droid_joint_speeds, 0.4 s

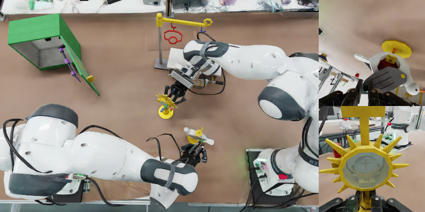R joints 48 37 -10 -106 72 98 -144, 284 10 113, -71 60 -37, 64 77 0, 17. L joints -80 27 -15 -120 106 128 12, 80 -148 124, 65 -57 -49, 42 82 -39, 11. Camera -38 26 1051, 32 2 -95, 0 -100 -2

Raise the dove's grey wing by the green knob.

[0.00, 0.00, 0.00, 0.00, 0.00, 0.00, 0.00, 1.00, 0.06, -0.15, 0.01, -0.26, 0.56, -0.05, -0.93, 1.00]
